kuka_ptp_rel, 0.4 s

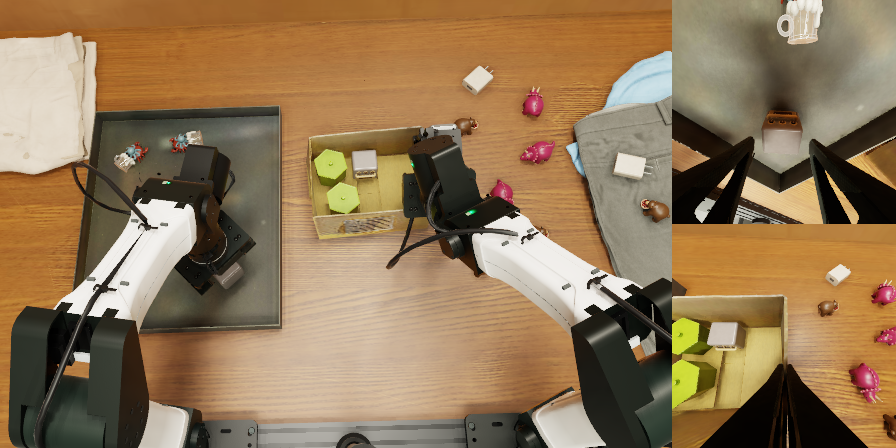R joints 25 95 51 -8 15 17, 386 -117 90, 66 2 -75, 4 -100 1, 4. L joints -9 93 57 -54 1 -54, 261 206 54, -1 -2 -100, 71 -71 1, 60. Camera 17 29 898, 34 0 -94, -2 -100 -1

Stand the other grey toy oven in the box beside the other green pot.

R: GRIP(0.0)
L: PTP_REL {A1 -0.21, A2 1.05, A3 -0.54, A4 1.54, A5 -0.40, A6 -0.77}
L: GRIP(59.3)
